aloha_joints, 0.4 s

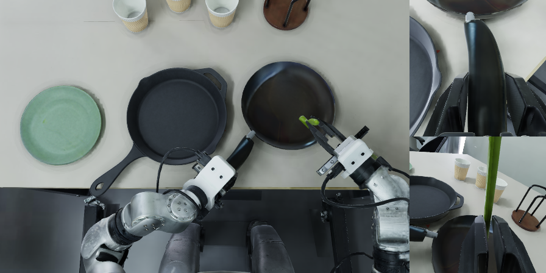R joints -6 -44 -13 -15 34 13 42, 318 -164 164, 74 67 -12, 67 -70 25, 6. L joints -35 31 -29 -36 -80 72 44, 247 -15 66, 54 -54 -65, -70 -71 0, 31. Camera 149 8 865, 20 3 -98, 0 -100 -3
[-0.607, 0.545, -0.501, -0.621, -1.390, 1.251, 0.767, 0.38, -0.110, -0.760, -0.229, -0.270, 0.587, 0.229, 0.740, 0.07]

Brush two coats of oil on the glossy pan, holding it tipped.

[-0.607, 0.545, -0.501, -0.621, -1.390, 1.251, 0.767, 0.00, 0.118, -0.771, -0.464, -0.242, 0.672, 0.119, 0.876, 0.00]
